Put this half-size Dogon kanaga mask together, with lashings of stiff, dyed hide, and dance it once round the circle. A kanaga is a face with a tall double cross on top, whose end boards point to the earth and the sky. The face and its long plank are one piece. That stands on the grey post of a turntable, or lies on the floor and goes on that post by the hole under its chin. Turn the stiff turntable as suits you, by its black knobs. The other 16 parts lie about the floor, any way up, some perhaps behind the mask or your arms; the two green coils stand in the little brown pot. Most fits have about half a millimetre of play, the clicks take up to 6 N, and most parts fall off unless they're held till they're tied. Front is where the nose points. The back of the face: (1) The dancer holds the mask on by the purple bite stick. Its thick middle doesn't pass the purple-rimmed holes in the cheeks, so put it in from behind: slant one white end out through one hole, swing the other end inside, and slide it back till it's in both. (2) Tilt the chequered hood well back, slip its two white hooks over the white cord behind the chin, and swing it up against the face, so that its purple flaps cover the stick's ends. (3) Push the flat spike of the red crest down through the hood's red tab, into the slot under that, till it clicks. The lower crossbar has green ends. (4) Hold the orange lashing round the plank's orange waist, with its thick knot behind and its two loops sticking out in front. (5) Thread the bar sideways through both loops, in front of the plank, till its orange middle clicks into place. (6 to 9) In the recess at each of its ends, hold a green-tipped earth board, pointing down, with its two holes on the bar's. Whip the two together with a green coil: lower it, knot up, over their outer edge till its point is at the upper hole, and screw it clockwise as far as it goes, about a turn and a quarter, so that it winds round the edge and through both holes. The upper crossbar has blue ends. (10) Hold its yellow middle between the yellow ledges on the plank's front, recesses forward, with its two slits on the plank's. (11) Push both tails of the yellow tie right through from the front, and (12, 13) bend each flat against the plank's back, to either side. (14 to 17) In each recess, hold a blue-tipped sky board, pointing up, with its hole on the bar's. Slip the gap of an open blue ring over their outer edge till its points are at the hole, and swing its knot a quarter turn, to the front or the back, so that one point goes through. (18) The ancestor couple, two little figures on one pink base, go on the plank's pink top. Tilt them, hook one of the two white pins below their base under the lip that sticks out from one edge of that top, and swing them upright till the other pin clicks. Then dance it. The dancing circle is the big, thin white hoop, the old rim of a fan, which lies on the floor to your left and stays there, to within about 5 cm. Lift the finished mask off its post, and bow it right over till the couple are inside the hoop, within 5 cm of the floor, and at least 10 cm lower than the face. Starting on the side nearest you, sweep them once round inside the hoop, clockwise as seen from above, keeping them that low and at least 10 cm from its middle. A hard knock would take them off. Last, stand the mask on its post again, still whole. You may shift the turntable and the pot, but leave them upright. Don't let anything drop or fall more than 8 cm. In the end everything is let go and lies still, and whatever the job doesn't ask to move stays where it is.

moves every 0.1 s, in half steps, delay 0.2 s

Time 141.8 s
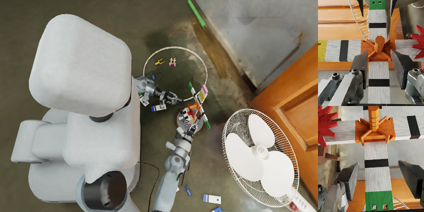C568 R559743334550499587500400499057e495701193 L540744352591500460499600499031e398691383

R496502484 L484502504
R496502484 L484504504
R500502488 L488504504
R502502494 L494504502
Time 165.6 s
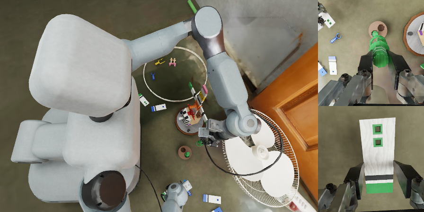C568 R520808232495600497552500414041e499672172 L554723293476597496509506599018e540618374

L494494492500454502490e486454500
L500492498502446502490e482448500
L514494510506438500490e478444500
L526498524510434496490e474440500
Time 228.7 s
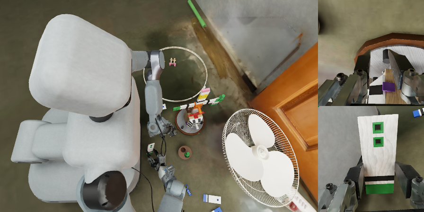C568 R487790295451544575586535536041e497690183 L531807327545588512461508592024e490701400

L493502448472490513500e504494506
L495498440468486513500e504494506
L499490438466484511500e504494506
L505482434466482511500e504494506
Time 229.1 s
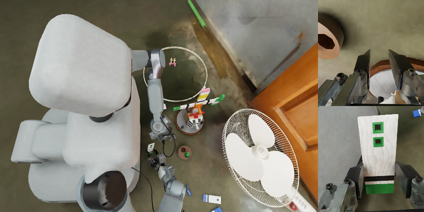C568 R487790295451544575586535536041e497690183 L528808315535593496453522585024e491700401

L511476434464478511500e504494506
L523468434462476509500e504492506
L531462439464474509500e504492508
L539454443464470507500e504492506
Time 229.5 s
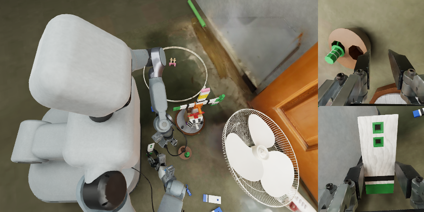C568 R487790295451544575586535536041e497690183 L527805301529593475438537569024e491699402

L549448449464468505500e504492508
L555448459466466505500e502492508
L565444469466462503500e504492508
L570444479468460503500e504490508
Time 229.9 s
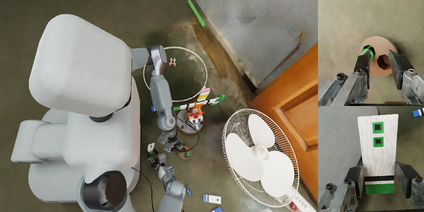C568 R487790295451544575586535536041e497690183 L535795290531585458423548541024e492697403

L574446491472460503500e504492506
L578446501474460502500e504492506
L578450513476460502500e502492506
L578456525480458500500e502492506
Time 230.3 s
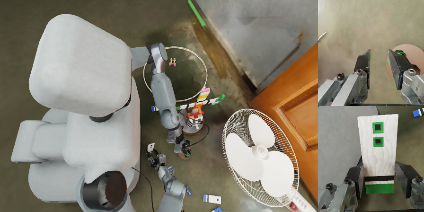C568 R487790295451544575586535536041e497690183 L548785286542576450414551505024e492695405

L575460533484458502500e504492506
L567464539486460502500e504492506
L565468545486460502500e502492506
L555476549490464504500e502492506
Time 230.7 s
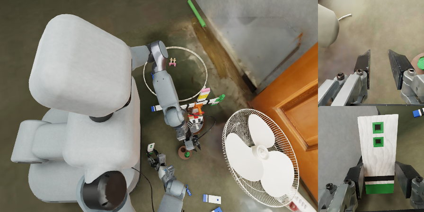C568 R487790295451544575586535536041e497690183 L563776292555570455417547471024e493694406

L549478551492466502500e502492506
L543480551494466502500e502494504
L535488549494470504500e502494504
L529488545496474504500e502494504
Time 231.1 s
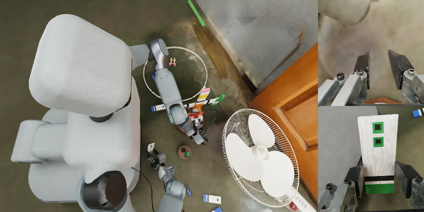C568 R487790295451544575586535536041e497690183 L574772302564570467427542447024e493692407

L525490546498476504500e502496504
L519492538498480504500e502496502
L515494534500482502500e502496502
L510496526500486502500e502498502
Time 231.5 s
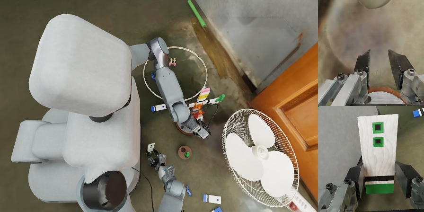C568 R487790295451544575586535536041e497690183 L578771312566572478436538433024e493691408

L506496516498492502500e502498502
L508494510500494500500e500498502
L506496506e502500500
L504496498
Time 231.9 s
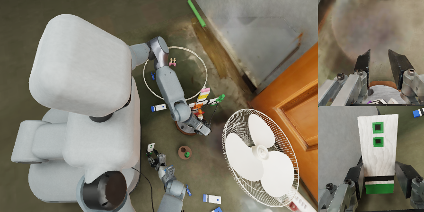C568 R487790295451544575586535536041e497690183 L580771317566573483442536427024e493691408

L502498498
L502498498
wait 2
L502500496496500500500e502498500
L504502492492496502500e504500498
L506504486488490506500e506506492
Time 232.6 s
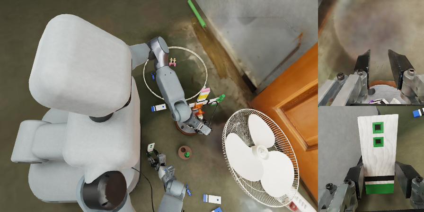C568 R487790295451544575586535536041e497690183 L580770317567572484443536427024e494691408

L510506480480484506500e508510486
L516506474474478506500e510512484
L516514476472472511500e512514480
L517514472468468513500e514516476
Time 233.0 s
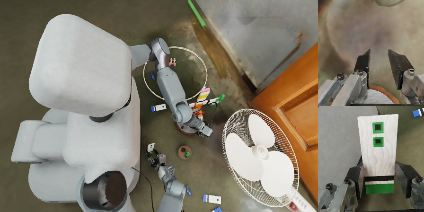C568 R487790295451544575586535536041e497690183 L581771313565573480448524418024e495692406

L520516478466462515500e514516476
L520518482464456517500e515516472
L518524484464452519500e515516470
L512530490468448523500e515518466
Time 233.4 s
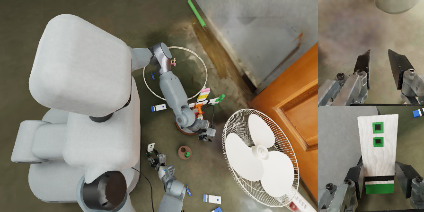C568 R487790295451544575586535536041e497690183 L583775307562575478470497405024e497695401

L504536494470444527500e515518464
L494540494471442531500e515516464
L482546498475440532500e515516464
L472546497479440534500e515514464
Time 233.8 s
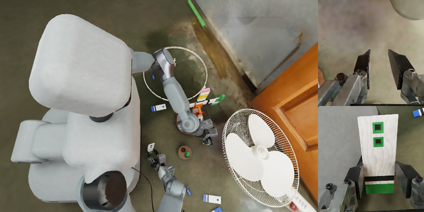C568 R487790295451544575586535536041e497690183 L583782303555581482512471405024e501699394

L456546491481442538500e513514464
L448544487483446540500e511512466
L440538483485448540500e511512468
L436530481489452540500e509510468
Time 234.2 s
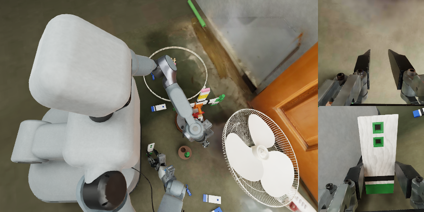C568 R487790295451544575586535536041e497690183 L574792301537592488560467427024e504702386

L434522475493458538500e509508470
L436516473493464534500e510508474
L441510473495470530500e506506478
L454504481496476526500e506504482
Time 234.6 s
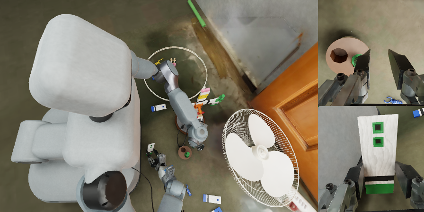C568 R487790295451544575586535536041e497690183 L558797295512599488587484454024e505704380

L466500483496484520500e504504486
L484500494500490510500e502502492
L496502498e502500496
hold
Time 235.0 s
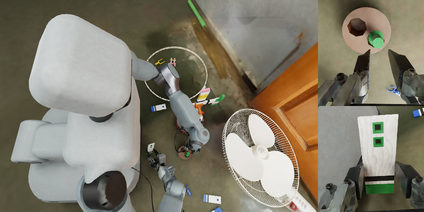C568 R487790295451544575586535536041e497690183 L549798291497599486595499468024e506705377

hold
hold
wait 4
L502506500500500502513
L502512502500500504513
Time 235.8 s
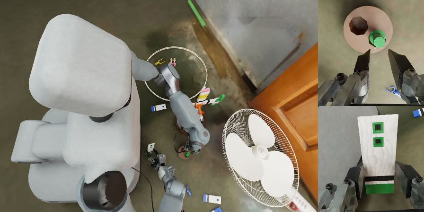C568 R487790295451544575586535536041e497690183 L549798291496599486595500469024e507705376

L502514502500500506509
L504514504e486518482
L504514502500500504500e484520480
L494518500500498508500
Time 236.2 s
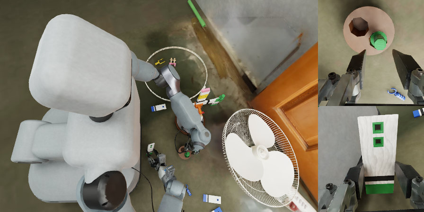C568 R487790295451544575586535536041e497690183 L549800291494599486595502469036e507705375

L496514502502498506500
L500514502
L498514500
L498516500
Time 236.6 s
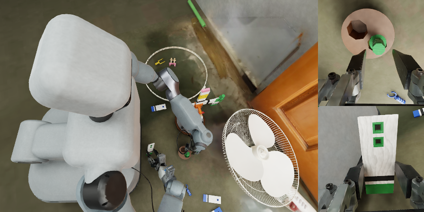C568 R487790295451544575586535536041e497690183 L549803291491599487595505470036e506708371

L496512498
L494514498
L494516498e486512492
L492518500e486512492
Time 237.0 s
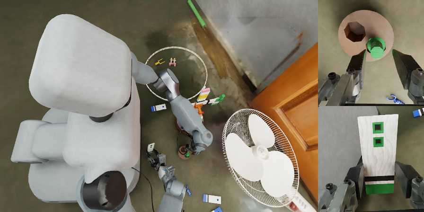C568 R487790295451544575586535536041e497690183 L550805291491599487595505470036e505708370

L492512498
L496512500
L496514498
L494516500
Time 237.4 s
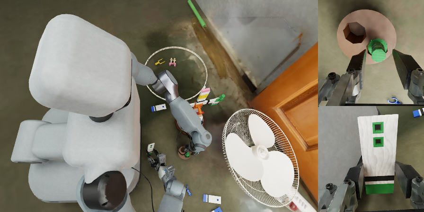C568 R487790295451544575586535536041e497690183 L549808291491599487595505470036e504709369

L496514500
L496510500
L496506500
L496504500
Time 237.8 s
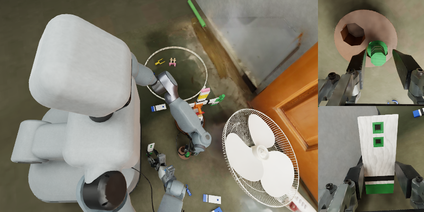C568 R487790295451544575586535536041e497690183 L549810290491599487595505470036e504710368

L496502500
L496502500
hold
hold
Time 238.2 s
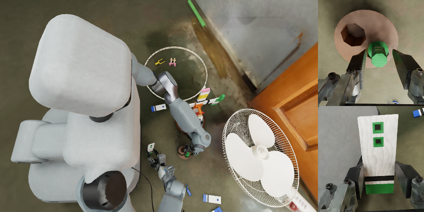C568 R487790295451544575586535536041e497690183 L549810290490599487595505470036e503710368

L498500500498502500463
L498500500498502500463
L500500500500500500476
L500500500500500500483
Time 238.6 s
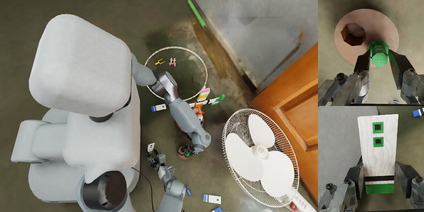C568 R487790295451544575586535536041e497690183 L549811290490599487595505469021e503710368

L500500500500500500483
L500500500500500500483
L500486500
L500474500
L502448498
L504426498
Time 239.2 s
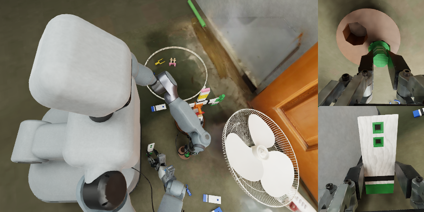C568 R487790295451544575586535536041e497690183 L548809290490599487595506469017e503710369

L506412496
L506410496
L506444496
L506480496
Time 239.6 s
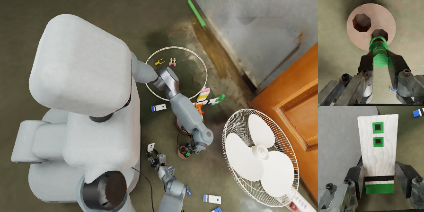C568 R487790295451544575586535536041e497690183 L547796291489599487595507470017e506707373

hold
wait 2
L506498504502504496490e504496502
L522492508504514488490e510490506
L544482509504532474490e516482514
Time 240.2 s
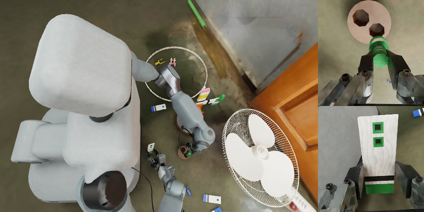C568 R487790295451544575586535536041e497690183 L548791290490599487595505469017e507705375

L564470509505548462490e524472522
L568460507509560456490e530464525
L568448497511572452490e535456529
L556440491515582452490e537448533
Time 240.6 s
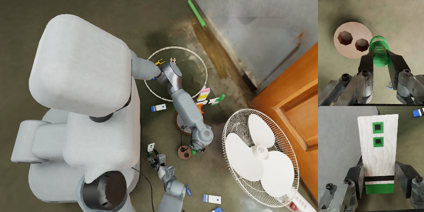C568 R487790295451544575586535536041e497690183 L559787293509599491582488444017e511701378

L538434485519590454490e537442535
L516436480521596458490e533438537
L490442482525596462490e529436537
L464452491529594467490e527434538
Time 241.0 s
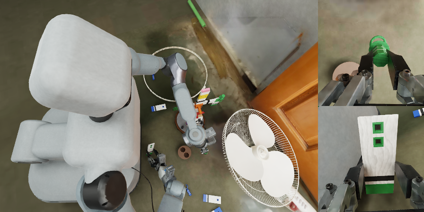C568 R487790295451544575586535536041e497690183 L570775291537592488527477406017e517691385

L444464499532592475490e523434536
L434474517534584479490e517436536
L429484531536576483490e513440532
L427490537534566489490e511444528
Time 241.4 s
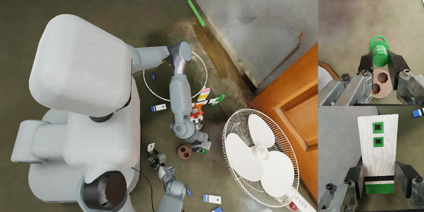C568 R487790295451544575586535536041e497690183 L563767290546586479457500410017e522678393

L437492543530554491490e506450524
L451492543526544494490e502460520
L461494533520532498490e500472516
L478496518510518498490e500482508
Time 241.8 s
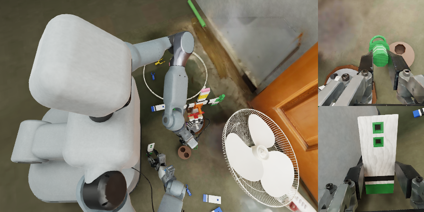C568 R487790295451544575586535536041e497690183 L550765298544588479423524440017e524667398

L492498506504506498490e502492502
L498498504
hold
hold
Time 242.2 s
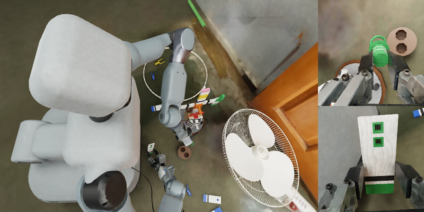C568 R487790295451544575586535536041e497690183 L547764302543588480418529451017e524664400

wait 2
L502498498e500496502
L502494494498504500490e500492504
L506488490496506500490e500484506
L508480488494508500490e502476510
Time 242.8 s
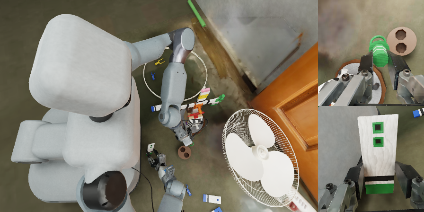C568 R487790295451544575586535536041e497690183 L546764302542588480417529452017e524663400

L510474484492512498490e500468512
L510470482492516498490e500462514
L506466482492520500490e498458516
L504460482492522500490e496454518
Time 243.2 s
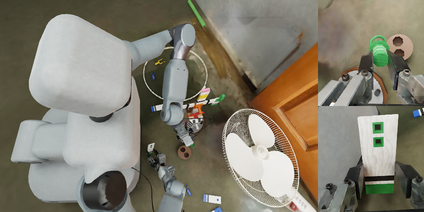C568 R487790295451544575586535536041e497690183 L547760298540587473414527457017e524658402

L502456486494522498490e496450518
L496454488494526498490e494446518
L488452492496528500490e490444520
L484452500500530502490e486442520
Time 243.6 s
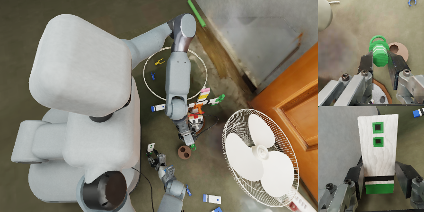C568 R487790295451544575586535536041e497690183 L547752294535585461407524471017e523649405

L478454504502532502490e484442520
L476456516504532500490e478442520
L470458525506532502490e474442522
L469460535510532502490e472444521
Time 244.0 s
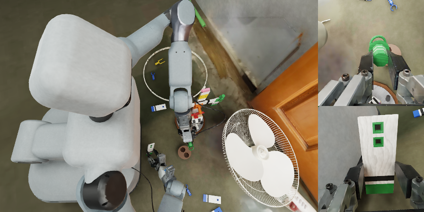C568 R487790295451544575586535536041e497690183 L543743295523586455403523493017e521637410

L469464545514530502490e470446521
L467466553516530504490e468448519
L467468561518528502490e464452519
L471470569520526502490e462456519
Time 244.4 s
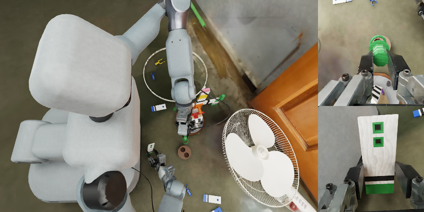C568 R487790295451544575586535536041e497690183 L535735303510590458404519519017e515626414

L469474573522524504490e462460517
L477474574522520502490e462464517
L479474574522518502490e462468517
L481474574522516502490e464472515
